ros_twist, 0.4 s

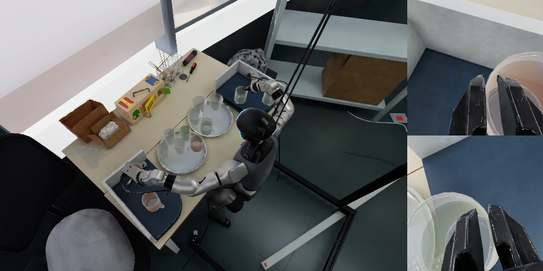R 300 -382 141, 75 -10 -66, -14 -99 -2, 9. L 387 417 142, 78 20 -59, 26 -96 2, 10. Camera -148 498 1164, 34 -39 -85, -76 -65 0

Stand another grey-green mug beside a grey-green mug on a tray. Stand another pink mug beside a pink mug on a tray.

right_twist: {linear: {x: -0.001, y: 0.000, z: 0.035}, angular: {x: 0.00, y: 0.00, z: 0.00}}
right_gripper: {position: 0.000}
left_twist: {linear: {x: 0.000, y: 0.002, z: 0.037}, angular: {x: 0.00, y: 0.00, z: 0.00}}
left_gripper: {position: 0.000}
